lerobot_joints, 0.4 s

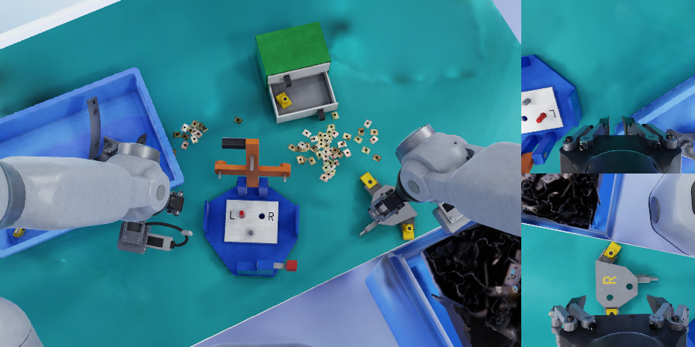R joints -114 -54 50 112 -57 33 -13, 410 -245 85, 8 2 -100, -59 81 -3, 88. L joints 112 72 -46 -115 18 -11 18, 408 172 87, 16 -1 -99, 20 98 2, 19. Camera 115 3 1254, 29 0 -96, -2 -100 0
{"right_j1.pos": -114.0, "right_j2.pos": -54.4, "right_j3.pos": 49.8, "right_j4.pos": 111.6, "right_j5.pos": -56.8, "right_j6.pos": 33.1, "right_j7.pos": -13.3, "right_grip.pos": 98, "left_j1.pos": 111.7, "left_j2.pos": 71.9, "left_j3.pos": -46.0, "left_j4.pos": -115.5, "left_j5.pos": 17.9, "left_j6.pos": -11.1, "left_j7.pos": 18.2, "left_grip.pos": 21}

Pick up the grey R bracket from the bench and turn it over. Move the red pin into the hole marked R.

{"right_j1.pos": -114.0, "right_j2.pos": -54.4, "right_j3.pos": 49.8, "right_j4.pos": 111.6, "right_j5.pos": -56.8, "right_j6.pos": 33.1, "right_j7.pos": -13.3, "right_grip.pos": 99, "left_j1.pos": 115.5, "left_j2.pos": 73.7, "left_j3.pos": -54.3, "left_j4.pos": -116.8, "left_j5.pos": 11.5, "left_j6.pos": -4.9, "left_j7.pos": 26.2, "left_grip.pos": 22}
